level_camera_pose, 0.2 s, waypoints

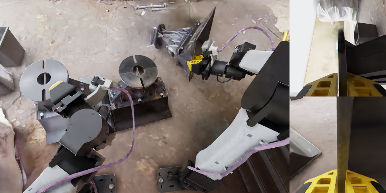R 214 462 379, -80 35 49, 53 1 85, 6. L -202 331 177, -71 -1 70, 2 100 4, 8. Camera 572, 5 90 43, 100 -5 0
R554616345420535549553501585006 L450583294429499570502600504008

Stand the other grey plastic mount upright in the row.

R554616345420535549553501585000 L450588292427500568499600498000
